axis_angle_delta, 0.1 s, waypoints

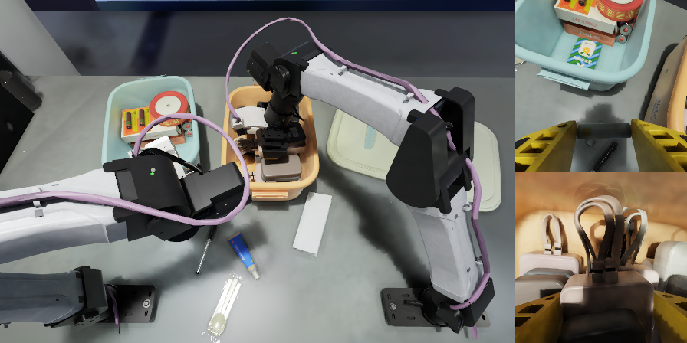R 370 8 94, 4 25 -97, 99 14 8, 73. L 210 178 165, 64 28 -71, 49 -87 10, 48. Camera -8 23 608, 49 1 -87, 1 -100 0

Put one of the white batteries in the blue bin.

right position: 0.0 0.0 0.0; rotation: -0.56 0.31 -0.77 0.5; gripper: 3.2
left position: 6.7 6.8 2.2; rotation: 0.24 0.75 -0.61 9.4; gripper: 0.5
